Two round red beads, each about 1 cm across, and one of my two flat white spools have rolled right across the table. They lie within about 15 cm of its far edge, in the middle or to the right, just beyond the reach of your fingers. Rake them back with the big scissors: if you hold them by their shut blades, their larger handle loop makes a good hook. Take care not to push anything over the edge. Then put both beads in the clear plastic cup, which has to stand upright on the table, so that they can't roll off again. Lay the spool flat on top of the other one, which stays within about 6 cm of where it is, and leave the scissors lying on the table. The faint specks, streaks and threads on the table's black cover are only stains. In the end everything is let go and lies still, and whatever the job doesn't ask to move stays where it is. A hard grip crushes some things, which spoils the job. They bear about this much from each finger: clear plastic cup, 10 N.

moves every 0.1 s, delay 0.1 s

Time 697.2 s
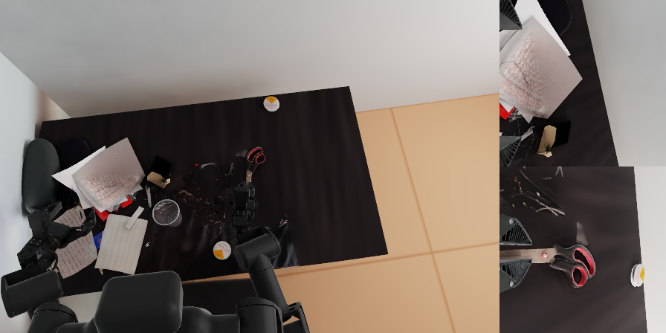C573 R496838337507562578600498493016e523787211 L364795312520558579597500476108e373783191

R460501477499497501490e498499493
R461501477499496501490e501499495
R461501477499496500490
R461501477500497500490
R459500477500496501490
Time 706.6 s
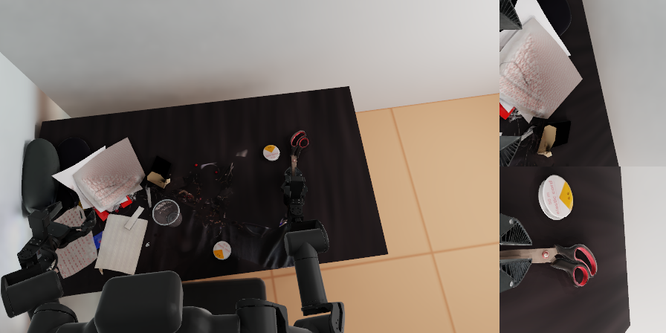C573 R541841353504554584600498496016e544778218 L364795312520558579597500476108e373783191

R499507500
R500503500500500500520
R499502500500500500520
R499502500500500500517
R500502499500500500506
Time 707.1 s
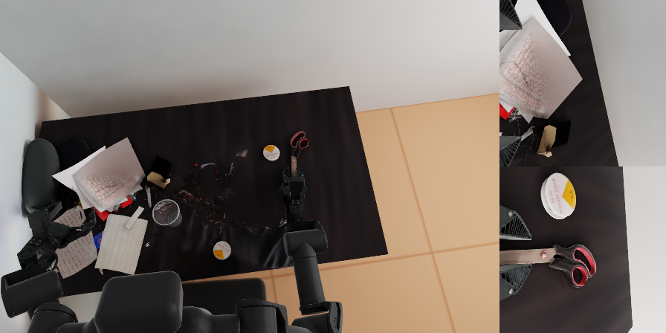C573 R541843354504554584600499496031e542779219 L364795312520558579597500476108e373783191

R500502499
R500503499
R500502499
hold
hold
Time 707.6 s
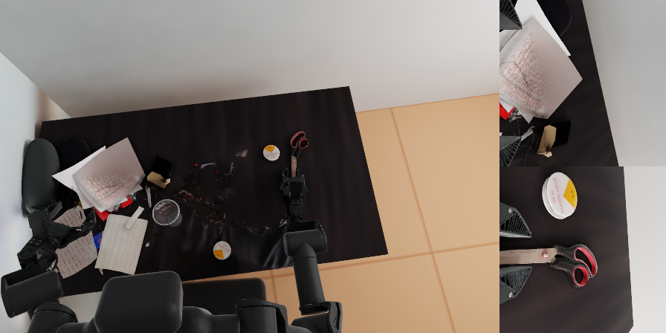C573 R541843354504554584600499496035e543779219 L364795312520558579597500476108e373783191

hold
R500494500
R500487500
R498479502497499500540
R495475504494499499540
R484477515488498499540
R472484523481496500528
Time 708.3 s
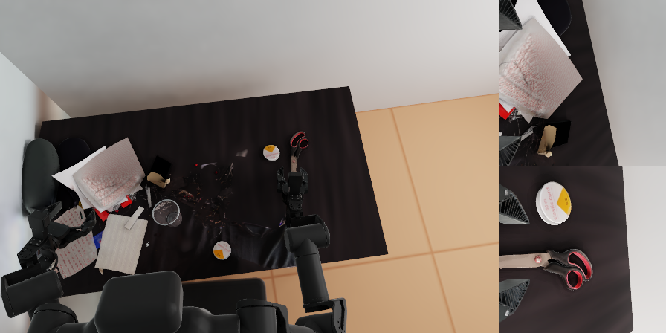C573 R538838354503562579600499497069e544777223 L364795312520558579597500476108e373783191

R466482531480495500517
R467483534479495500508
R469486530482496501500
R474485528485497501500
R482491518489498501500
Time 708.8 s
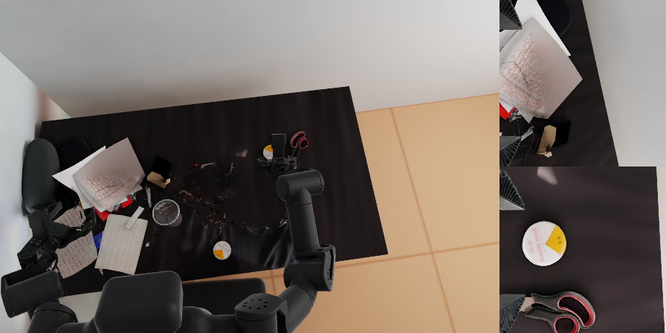C573 R523834364498587549600499505091e537772256 L364795312520558579597500476108e373783191

R488491513494498500500
R495497505
R498498502
R500500500
hold
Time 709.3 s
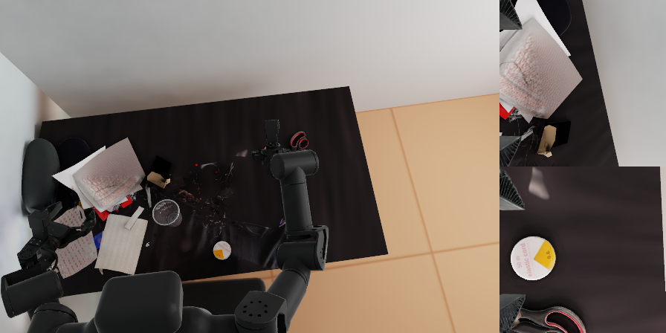C573 R519832368497591542600500507091e532766268 L364795312520558579597500476108e373783191

R500508506500500500493
R500517511500501500493
R501524513500501500494
R500527513
R500522507
R500515502
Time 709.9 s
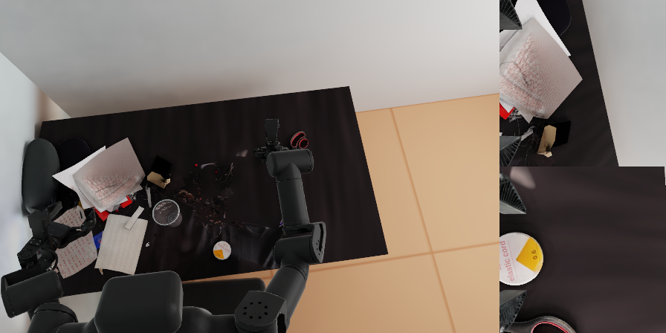C573 R519842373497590543600500506084e530764271 L364795312520558579597500476108e373783191

R500508501
R500505501
R500502501500500500466
R500501500499500500466
R500500500500500500474
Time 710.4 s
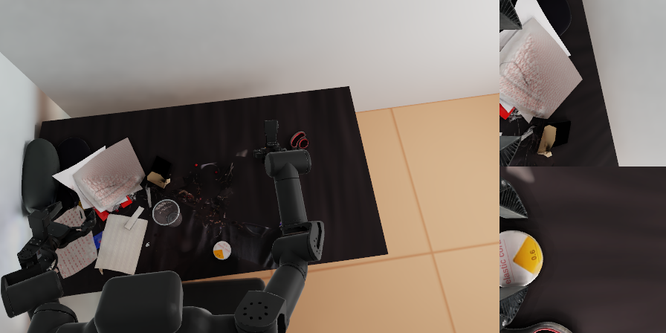C573 R519846374497591542600500507069e529764272 L364795312520558579597500476108e373783191

R500501499500500499489
R501501499500500500489
R500501500500500500489
hold
hold
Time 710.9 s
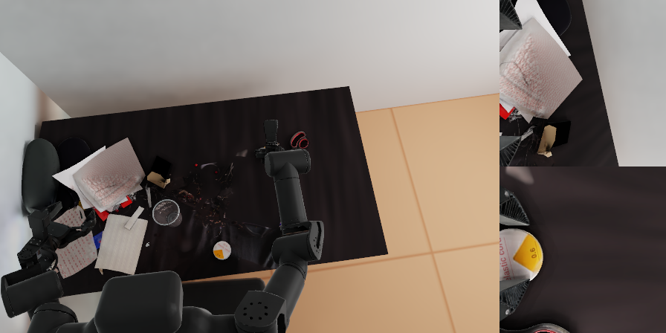C573 R518846374497591542600500507061e529764272 L364795312520558579597500476108e373783191

hold
R500491500
R500482500
R498468498
R498461495501499500490
R491470478501496501490
R485482462501494501490
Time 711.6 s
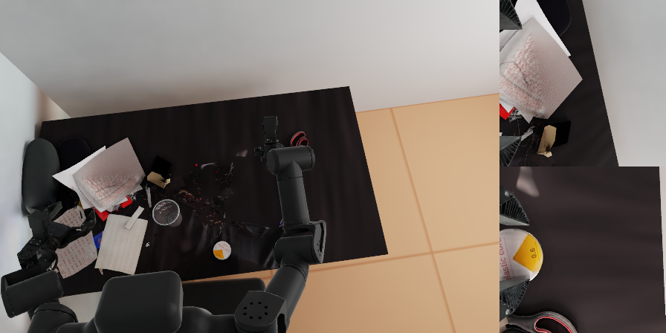C573 R517834371497591542600499508061e531765270 L364795312520558579597500476108e373783191

R482496446500493500490
R479500441500492500490e510525456
R475502438499492501490e517518455
R481503438499492500490
R481502438500492500490
